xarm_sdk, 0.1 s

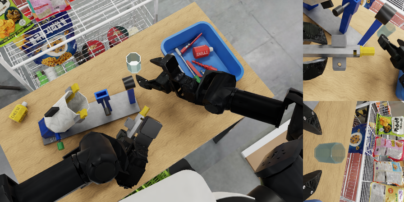R 565 -255 64, 85 22 -48, 25 -97 0, 79. L 358 -59 133, 49 -21 -84, -82 -43 -37, 28. Camera 137 6 1077, 28 -19 -94, -57 -82 0
right.set_servo_cartesian([565.2, -255.1, 63.9, 179.8, -61.4, 14.5])
right.set_gripper_position(726)
left.set_servo_cartesian([358.2, -58.8, 132.7, -156.3, -22.7, -72.1])
left.set_gripper_position(257)

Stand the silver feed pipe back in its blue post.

right.set_servo_cartesian([565.1, -254.9, 63.7, 179.8, -61.4, 14.4])
right.set_gripper_position(730)
left.set_servo_cartesian([391.1, -51.4, 177.7, -140.1, -24.4, -86.2])
left.set_gripper_position(0)
